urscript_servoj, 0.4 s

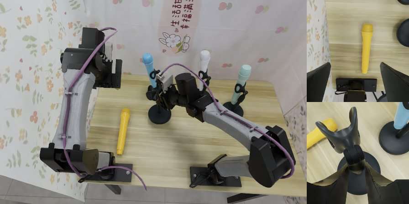R joints 35 74 48 -7 -16 -9, 282 21 164, 51 69 -52, 80 -60 -1, 25. L joints -2 74 95 -80 -1 -1, 251 226 293, 52 1 -85, 1 -100 -1, 81. Camera -181 41 857, 55 1 -84, 4 -100 2
servoj([0.6134, 1.2845, 0.8338, -0.1144, -0.2767, -0.1530]) # right
rq_move(183) # right
servoj([-0.0273, 1.2914, 1.6664, -1.3969, -0.0192, -0.0242]) # left
rq_move(19) # left

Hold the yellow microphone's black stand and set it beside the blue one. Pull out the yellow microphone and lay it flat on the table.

servoj([0.7907, 1.4433, 1.0818, -0.0794, -0.0005, -0.0009]) # right
rq_move(255) # right
servoj([0.0198, 1.2322, 1.7935, -1.3540, 0.0062, 0.0211]) # left
rq_move(17) # left
